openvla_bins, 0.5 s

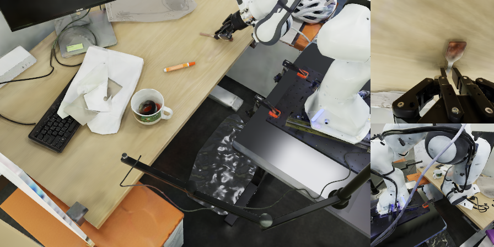R 141 -383 1578, -61 26 74, -22 85 -48, 19. Camera 1183, 0 -51 -86

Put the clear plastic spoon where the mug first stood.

128 128 128 128 128 128 1
